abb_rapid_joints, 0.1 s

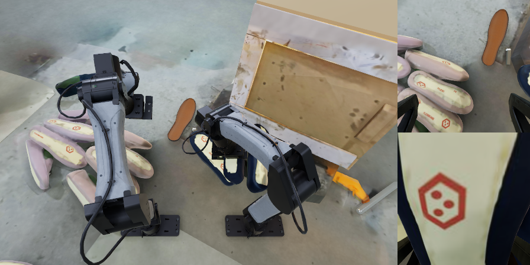R joints 34 84 66 -81 20 44, 208 -109 131, 9 -36 -93, -16 -92 35, 75. L joints 12 73 93 -79 6 12, 274 224 300, 52 1 -86, -1 -100 -1, 98. Camera -181 27 849, 56 -1 -83, 0 -100 2
T_ROB_R: MoveAbsJ [34.5,84.3,66.4,-80.5,20.5,44.0], vmax, fine, tool0;
T_ROB_R: g_MoveTo 74.7;
T_ROB_L: MoveAbsJ [12.5,73.4,93.3,-79.3,5.9,11.6], vmax, fine, tool0;
T_ROB_L: g_MoveTo 98.2;

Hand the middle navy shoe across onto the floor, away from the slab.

T_ROB_R: MoveAbsJ [34.2,83.5,74.7,-84.6,20.0,43.6], vmax, fine, tool0;
T_ROB_R: g_MoveTo 34.3;
T_ROB_L: MoveAbsJ [10.4,66.0,86.0,-74.1,7.2,9.9], vmax, fine, tool0;
